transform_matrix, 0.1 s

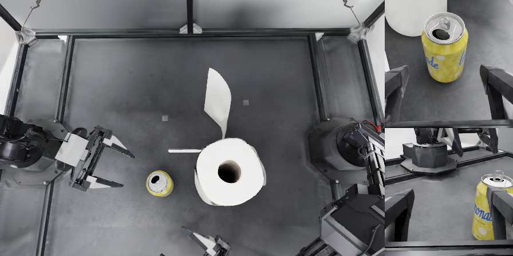R -245 35 160, 61 79 7, 78 -62 7, 69. L -75 164 155, -28 -81 -52, -94 33 -1, 69. Camera -158 -6 799, 28 0 -96, 0 -100 0
right matrix: -0.103 0.784 0.613 -0.245 -0.011 -0.617 0.787 0.035 0.995 0.074 0.072 0.160; gripper: 0.069
left matrix: -0.177 -0.944 -0.277 -0.075 -0.488 0.329 -0.808 0.164 0.855 -0.008 -0.519 0.155; gripper: 0.069

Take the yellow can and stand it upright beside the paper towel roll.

done
